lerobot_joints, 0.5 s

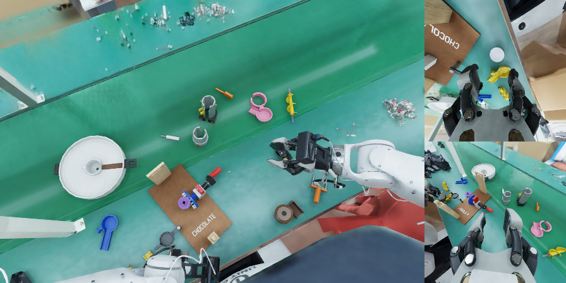R joints 8 20 -31 -131 -34 -23 -5, 322 -227 246, 59 74 -33, 78 -62 0, 40. L joints -6 -53 40 -136 42 -11 -61, 163 143 77, -1 -1 -100, -87 50 0, 60. Camera 216 4 910, 29 -14 -95, -44 -90 0
{"right_j1.pos": 8.1, "right_j2.pos": 20.1, "right_j3.pos": -31.4, "right_j4.pos": -130.9, "right_j5.pos": -33.5, "right_j6.pos": -23.4, "right_j7.pos": -4.6, "right_grip.pos": 33, "left_j1.pos": -5.8, "left_j2.pos": -52.9, "left_j3.pos": 40.5, "left_j4.pos": -135.7, "left_j5.pos": 41.9, "left_j6.pos": -11.2, "left_j7.pos": -60.9, "left_grip.pos": 50}

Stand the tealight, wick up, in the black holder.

{"right_j1.pos": 8.1, "right_j2.pos": 20.1, "right_j3.pos": -31.4, "right_j4.pos": -130.9, "right_j5.pos": -33.5, "right_j6.pos": -23.4, "right_j7.pos": -4.6, "right_grip.pos": 34, "left_j1.pos": -2.7, "left_j2.pos": -55.4, "left_j3.pos": 41.6, "left_j4.pos": -133.5, "left_j5.pos": 44.0, "left_j6.pos": -9.2, "left_j7.pos": -61.2, "left_grip.pos": 50}
